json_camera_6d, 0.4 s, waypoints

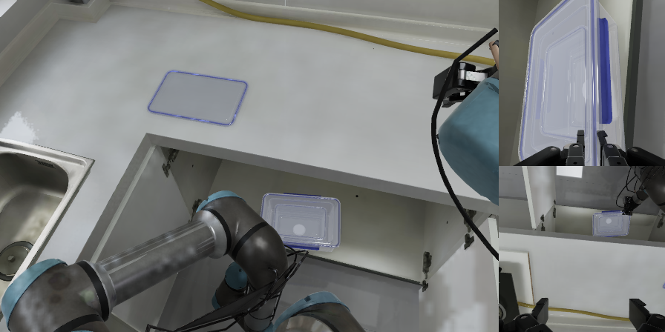R 299 -81 504, 16 7 99, -98 -12 16, 88. L 86 272 1444, 39 -17 90, -4 98 20, 16. Camera 813, -7 -56 -83
{"right": {"position": [0.299, -0.081, 0.504], "rotation": [-0.128, 0.990, -0.051, -0.979, -0.118, 0.164], "gripper": 0.088}, "left": {"position": [0.086, 0.272, 1.444], "rotation": [0.918, 0.117, -0.378, -0.042, 0.979, 0.201], "gripper": 0.016}}

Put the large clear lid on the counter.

{"right": {"position": [0.299, -0.081, 0.504], "rotation": [-0.128, 0.990, -0.051, -0.979, -0.118, 0.164], "gripper": 0.088}, "left": {"position": [0.064, 0.247, 1.358], "rotation": [0.920, 0.117, -0.375, -0.043, 0.979, 0.201], "gripper": 0.000}}
